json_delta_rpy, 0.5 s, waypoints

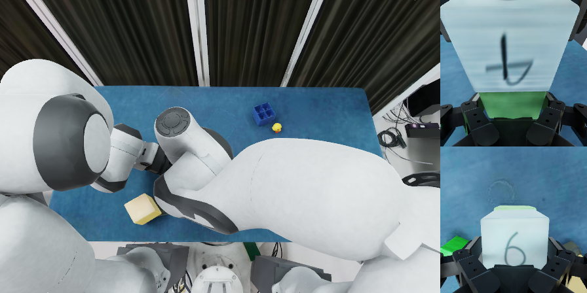R 315 130 120, 0 0 -100, -99 14 0, 85. L 315 146 34, -12 -81 -57, -99 14 0, 71. Camera 113 16 870, 36 4 -93, 11 -99 0

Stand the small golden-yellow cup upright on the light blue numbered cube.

{"right": {"position": {"x": 20.7, "y": -47.5, "z": 55.6}, "rotation": {"roll": -0.1, "pitch": 0.2, "yaw": -0.2}}, "left": {"position": {"x": 1.9, "y": 14.0, "z": 8.8}, "rotation": {"roll": 0.5, "pitch": 0.1, "yaw": 0.0}, "grip": 0.99}}
